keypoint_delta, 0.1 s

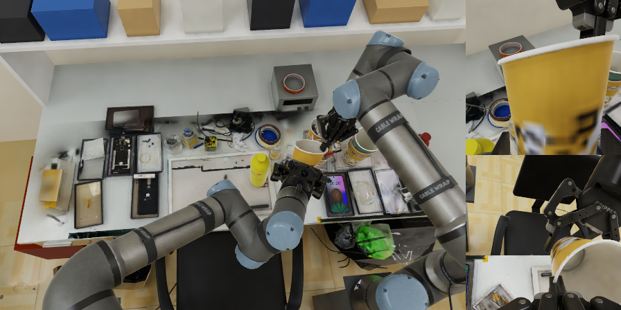R 257 868 422, -36 76 -54, -92 -40 5, 3. L 198 925 380, 29 61 74, 92 4 -39, 87. Camera 1220, 0 91 42, 100 0 0

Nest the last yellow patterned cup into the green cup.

R517480519497497501505501500 L498483488504499498496499502
